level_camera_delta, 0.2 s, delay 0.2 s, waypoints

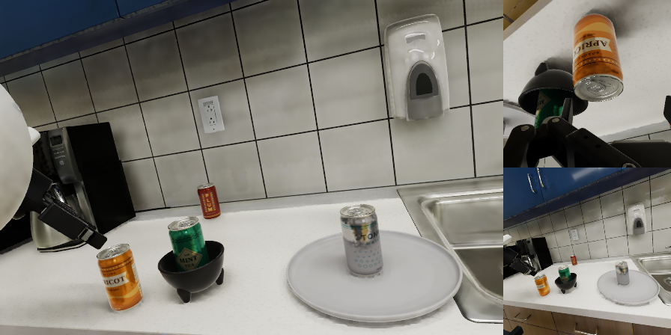R -303 162 504, 46 81 37, -60 -2 80, 88. Camera 293, -3 17 98, 98 19 0

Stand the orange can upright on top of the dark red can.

R508497483500501496499
